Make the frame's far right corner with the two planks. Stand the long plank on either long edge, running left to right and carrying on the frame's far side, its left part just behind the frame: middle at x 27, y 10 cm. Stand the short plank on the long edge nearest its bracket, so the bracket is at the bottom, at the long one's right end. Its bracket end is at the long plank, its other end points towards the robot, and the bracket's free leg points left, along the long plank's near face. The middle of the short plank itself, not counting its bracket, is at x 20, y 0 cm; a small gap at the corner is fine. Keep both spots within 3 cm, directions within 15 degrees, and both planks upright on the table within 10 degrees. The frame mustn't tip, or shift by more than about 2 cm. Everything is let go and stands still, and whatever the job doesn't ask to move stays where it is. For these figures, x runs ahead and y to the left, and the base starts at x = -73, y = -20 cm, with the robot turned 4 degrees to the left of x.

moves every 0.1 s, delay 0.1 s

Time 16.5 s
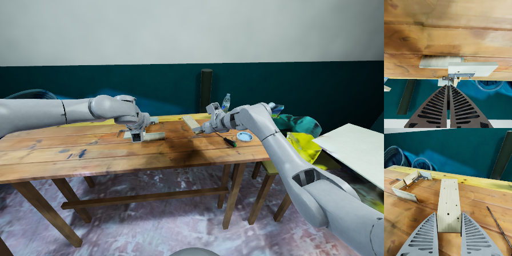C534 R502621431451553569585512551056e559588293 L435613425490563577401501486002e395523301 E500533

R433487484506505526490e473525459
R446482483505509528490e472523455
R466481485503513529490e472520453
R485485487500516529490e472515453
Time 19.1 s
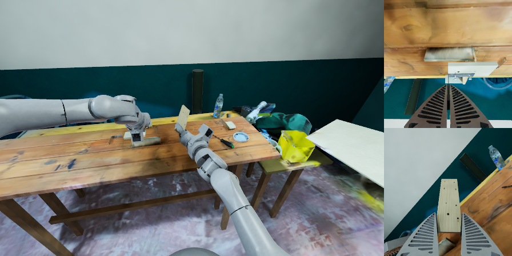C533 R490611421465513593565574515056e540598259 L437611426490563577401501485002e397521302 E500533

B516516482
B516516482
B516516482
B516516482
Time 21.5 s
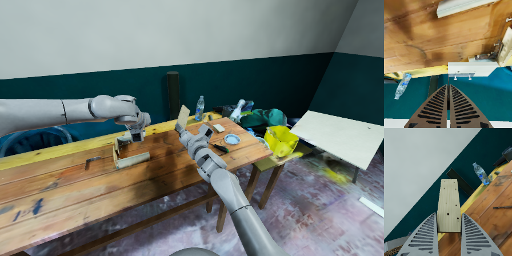C533 R487614420466513593565574514056e536601258 L434614425490563577401501486002e393524302 E500533

B516517481
B515517481
B515517481
B515516482
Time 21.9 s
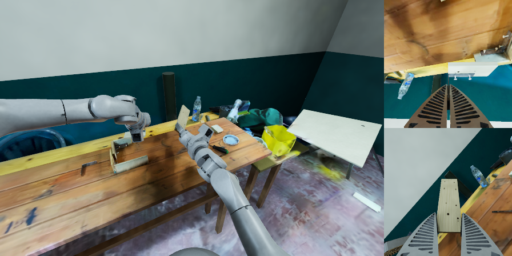C534 R489615419465513593565574515056e540602256 L436615424490563577401501485002e397525300 E500533

B516516482
B516516482
B516517482
B516517482
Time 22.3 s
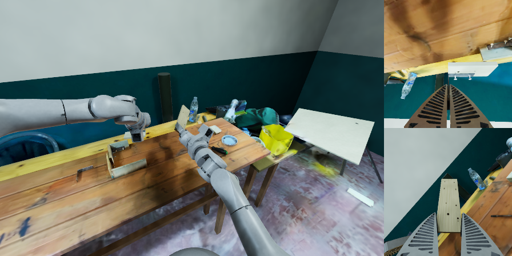C534 R488615422465513593565574514056e539602260 L436615427490563577401501486002e396525304 E500533

B515517482
B515517482
B515517482
B515517482
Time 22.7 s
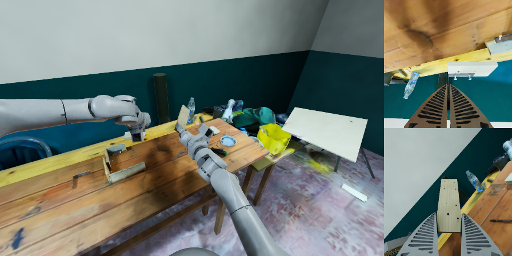C533 R490612420466513593565574514056e539599257 L437612425490563577401501486002e396522302 E500533

B516517482
B516517482
B516517482
B516517482
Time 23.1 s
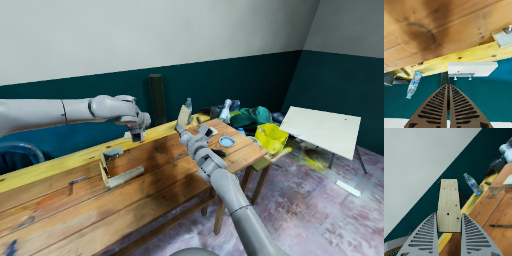C532 R487609422466513593566574514056e536596260 L435609428490563577401501486002e394519305 E500533

B515517482
B515517482
B515517482
B515516482
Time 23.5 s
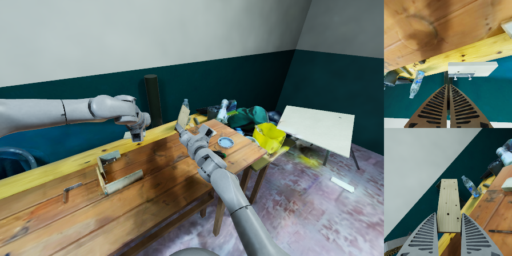C534 R493615422466513593566574514056e542601259 L441615427490563577401501486002e400524304 E500533

B515516482
B515516482
B515517482
B516517482
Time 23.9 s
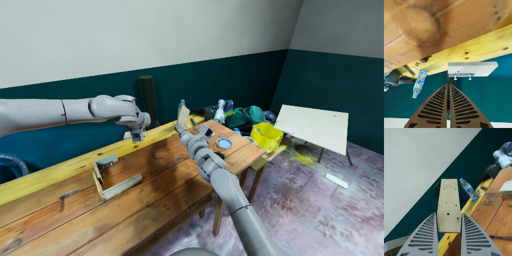C533 R490611421467513594566574513056e538598258 L438611427491563577401501487002e395521305 E500533

B516517482
B516517481
B515517482
B515517482
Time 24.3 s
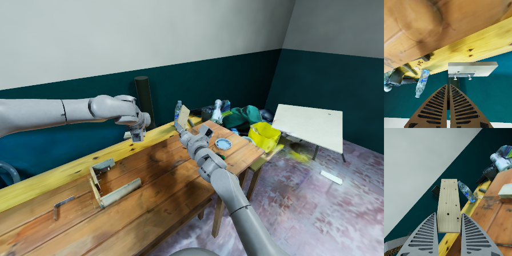C534 R492616424465513593565574514056e542602261 L439616429490563577401501486002e399525305 E500533

B515517482
B512514487
B508510492
B505507496
